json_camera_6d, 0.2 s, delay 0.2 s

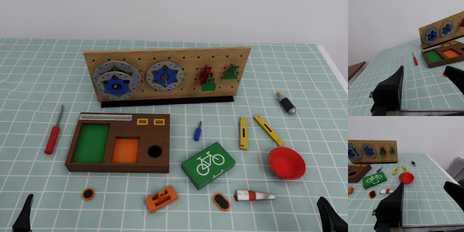R 311 155 420, -2 -56 83, 100 1 3, 100. L -293 133 395, -7 -59 80, 94 24 26, 100. Camera 551, 3 -63 -78
{"right": {"position": [0.311, 0.155, 0.420], "rotation": [0.023, -0.832, -0.555, 1.000, 0.009, 0.029], "gripper": 0.100}, "left": {"position": [-0.293, 0.133, 0.395], "rotation": [0.345, -0.770, -0.536, 0.936, 0.237, 0.261], "gripper": 0.100}}

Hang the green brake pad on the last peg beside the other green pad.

{"right": {"position": [0.303, 0.145, 0.423], "rotation": [0.020, -0.905, -0.425, 0.998, -0.005, 0.058], "gripper": 0.044}, "left": {"position": [-0.293, 0.133, 0.395], "rotation": [0.345, -0.770, -0.536, 0.936, 0.237, 0.261], "gripper": 0.100}}
